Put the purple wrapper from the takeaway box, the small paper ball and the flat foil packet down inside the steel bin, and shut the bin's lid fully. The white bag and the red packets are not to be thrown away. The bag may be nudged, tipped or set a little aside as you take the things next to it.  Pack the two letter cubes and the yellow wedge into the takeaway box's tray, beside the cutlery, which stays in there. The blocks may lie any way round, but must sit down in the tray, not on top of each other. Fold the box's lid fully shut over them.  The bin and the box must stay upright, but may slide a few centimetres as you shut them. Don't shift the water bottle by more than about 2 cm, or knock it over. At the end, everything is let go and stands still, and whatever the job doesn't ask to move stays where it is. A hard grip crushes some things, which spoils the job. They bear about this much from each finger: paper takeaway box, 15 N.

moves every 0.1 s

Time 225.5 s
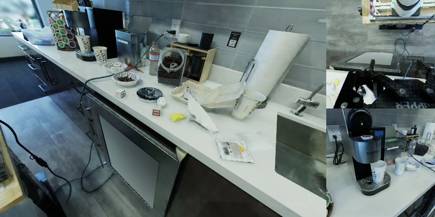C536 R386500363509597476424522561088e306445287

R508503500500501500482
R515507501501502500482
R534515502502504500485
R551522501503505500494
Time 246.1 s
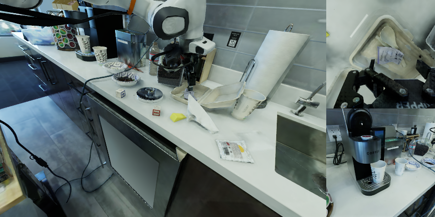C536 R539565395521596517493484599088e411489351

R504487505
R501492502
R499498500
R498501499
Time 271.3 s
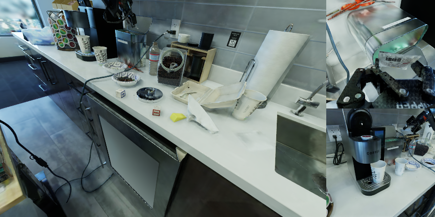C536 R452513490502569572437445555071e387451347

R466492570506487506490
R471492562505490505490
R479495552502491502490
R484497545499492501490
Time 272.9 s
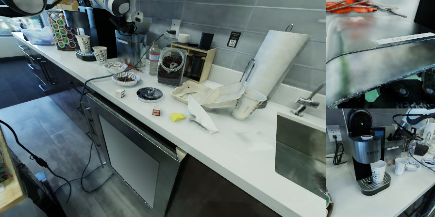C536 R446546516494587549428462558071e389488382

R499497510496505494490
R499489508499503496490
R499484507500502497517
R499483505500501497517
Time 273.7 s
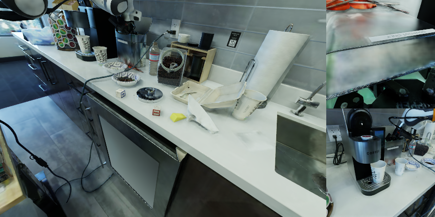C536 R447545519499588547429466561088e387490384

R498495500
R500498498
R501500497
R501501497
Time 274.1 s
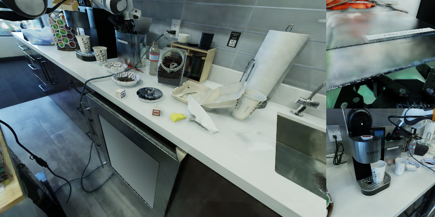C536 R446544519500588547429467562088e386490385

R500501498
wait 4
R498496498501500499500
R497493498501501498500
R495481497503502495500
R494470495505504491500
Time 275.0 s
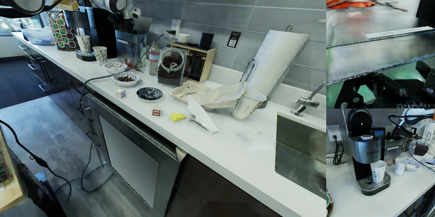C536 R446541519502587549429467562088e386486383

R491456490505505488500
R487447483505506487500
R487442476503505488500
R488441470502504489500
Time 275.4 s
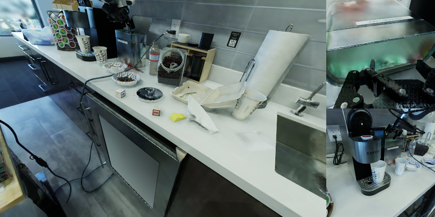C536 R444525518514583553428472564088e383471377

R503457467508496488500
R517473468514489485500
R527489468518482484500
R530498468520479484500
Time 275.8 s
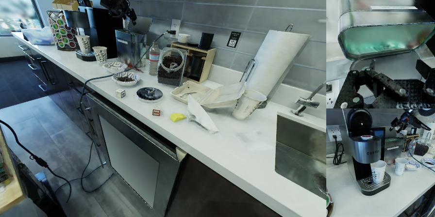C536 R451514511520573565419475553088e384460365

R529496471521477483500
R527491474522477482500
R528487481524477482500
R531485486526478482500
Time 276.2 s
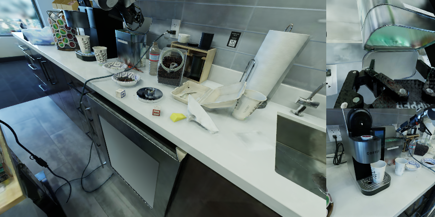C536 R459514502512558581405482527088e397463351

R537486497526479484500
R542486507527481485500
R545489519525484486500
R546493528523486489500
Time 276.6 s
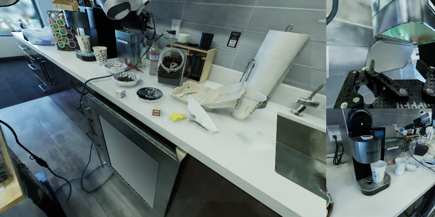C536 R466511502500540592400494502088e410480343

R542497527518491492500
R537499524514495495500
R529500517510498497500
R522498512507500498500
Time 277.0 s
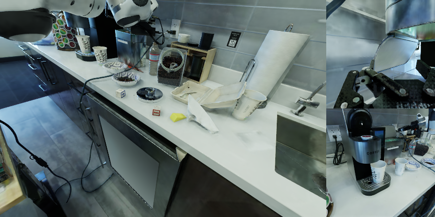C536 R472512507493529596400498493088e414494348

R519496507505501498500
R517496503503502498500
R516497501502502498500
R515498500502502499500
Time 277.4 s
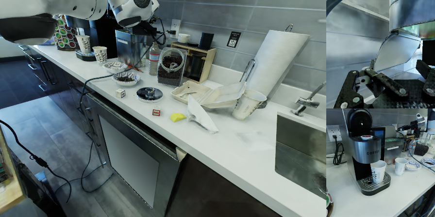C536 R473511508494527596400499493088e414496350

R513499500
R509501501
R505501501
hold
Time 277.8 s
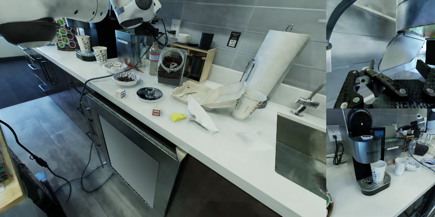C536 R476511508495526596400500495088e413497351

hold
R499498500
hold
hold
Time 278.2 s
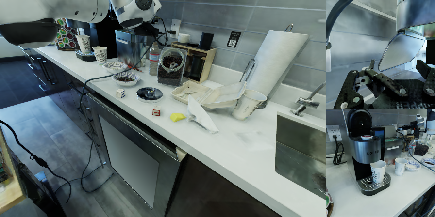C536 R476511509495525597400500495088e413498352

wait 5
R499502507
R498504514
R499507524
R500510531
R501512533
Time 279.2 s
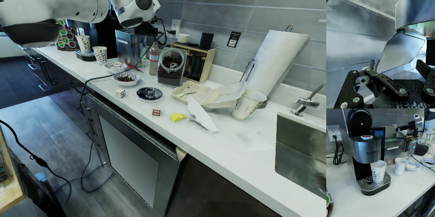C536 R474511514493526596400500493088e411499357

R503512532
R502509522
R500506513
R498504504
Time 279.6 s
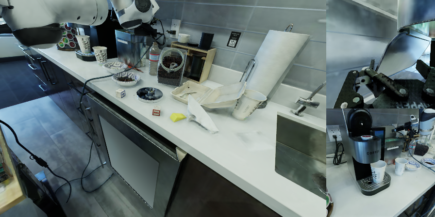C536 R473513521494526597400500494088e407501365

R495503499
R492501496
R488499493
R483498488498500499500
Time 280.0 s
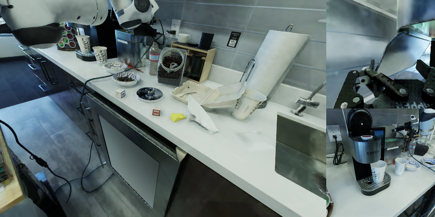C536 R473512520495525597400500495088e408501364

R479498484497500498500
R474501478494499496500
R471505474491499495500
R469512469488498493500
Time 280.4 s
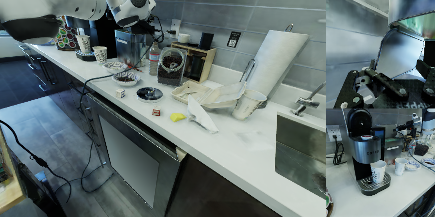C536 R469511516494528596400505493088e411496356

R468518466486498492500
R468523465486498492500
R468526466486498492500
R469527466486499492500
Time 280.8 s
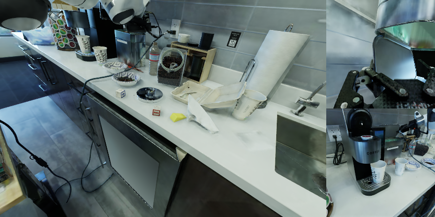C536 R461514509493539592402513487088e412487348

R470526467486499492500
R472521465488500494500
R474515463491501496500
R479510463494502497500
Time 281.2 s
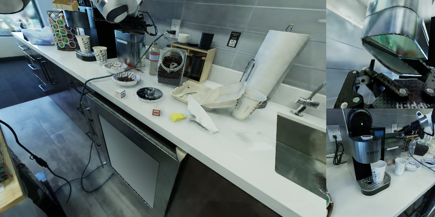C536 R454518502492547588403517482088e411480341

R482509465496503498500
R486506474497503499500
R488504482498503500500
R491501489
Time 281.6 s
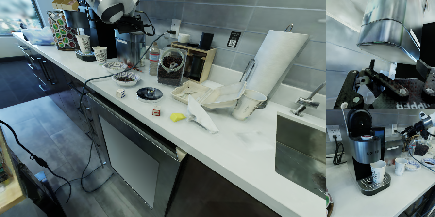C536 R452520496493550586403518482088e410476336

R493500493
R494499494
R496499494
R496499494
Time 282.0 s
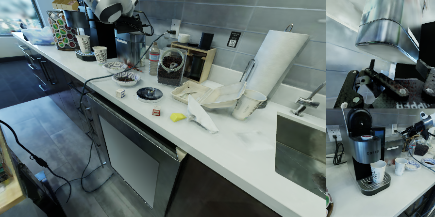C536 R450520495494550587403518483088e410474335

R498500495
R499500496
hold
hold
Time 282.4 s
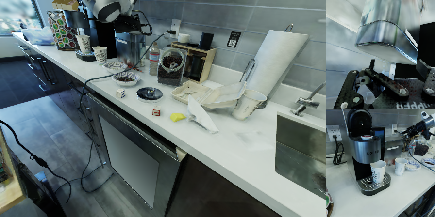C536 R450520494495550586403518484088e409473334

hold
R501500502
R501500502
R501500502
R501500502
R501500502
R501500502
R501500502
R502500494499501501466
R502500486497503501466
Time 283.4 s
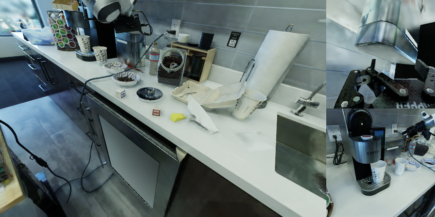C536 R450520494496550586403518485080e409472333

R504502466493506503469
R504504446489509504478
R504509426485511505487
R501513412481513506500
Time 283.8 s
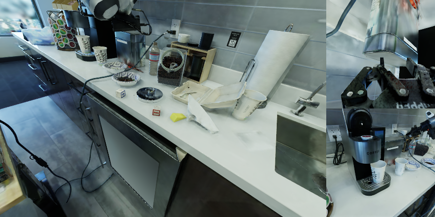C536 R454521481501556583401513493053e405465327

R497521406479514507500
R494527404478514507500
R493533406477513507500
R492537408478513507500
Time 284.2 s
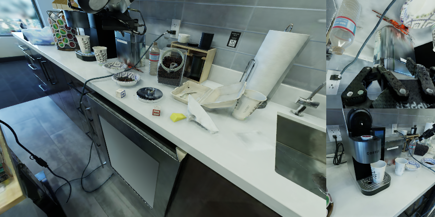C536 R457527455508570571400505505053e394452316

R493539412478513507500
R493539414479513506500
R493539417480513506500
R494539418480513506500
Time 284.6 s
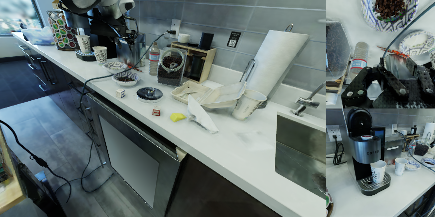C536 R458539429511582556402500519053e383444311

R494539419480513506500
R495538421480512506500
R496535423481512506500
R496533425481512506500
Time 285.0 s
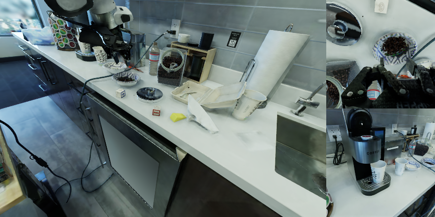C536 R459551405512591539405498533053e374439311

R497528434483510505500
R497523443485509505500
R496516458488506504500
R496511471491504503500
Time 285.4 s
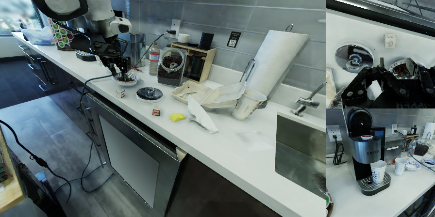C536 R460559388511596526410499543053e370437314

R495505484494501502500
R494502494496500501500
R494500500497499501500
R493500501497498501500
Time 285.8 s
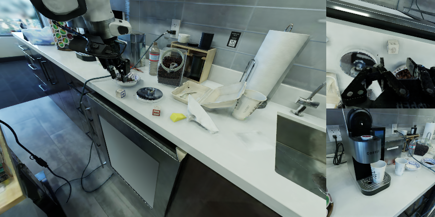C536 R461560384511597523411500545053e369436316

R494500502498498501500
R493500503498498501500
R494499503
R495499503
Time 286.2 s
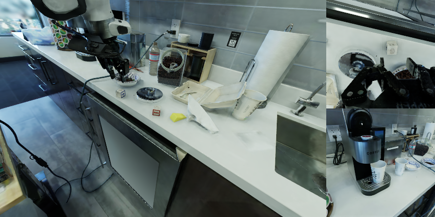C536 R459560385511597522410500544053e369436316

R498499502
hold
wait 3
R500508499
R500517499
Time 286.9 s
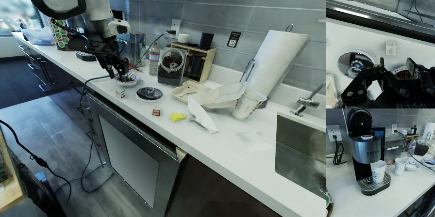C536 R459560384510597520410500543053e369436317

R500530501
R501539505
R501542510503499500500
R500541513504499501500
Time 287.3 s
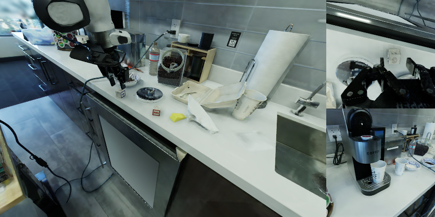C536 R459569383511598518410502543053e374438316

R500535513504499501500
R501530513504499501500
R503520511503499500500
R504513511
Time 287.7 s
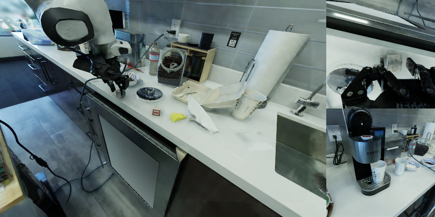C536 R458576383509598519410500543053e380442315

R504508510502500499460
R504506509502500499460
R503506509502500499460
R503506508502499500460
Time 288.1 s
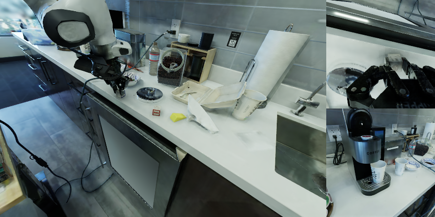C536 R459576384510598519410501543031e381442315

R502505507502499500468
R501505505502500501471
R499505503502500501471
R498506501501500501471
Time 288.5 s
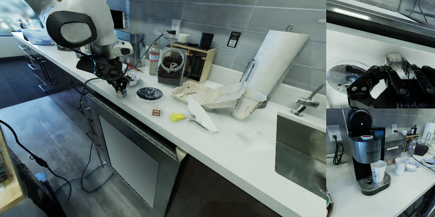C536 R460576386511597521410501543029e382443315

R496505500
R496505500
R495505500
R495505500
R495505500
R495505500
R495505499
R495505499
R495505499
R495505499
R495505499
R495505499
R495505499
R495505499
R495505499
R495505499
R495505499
R495496498
R494488498
R499473496
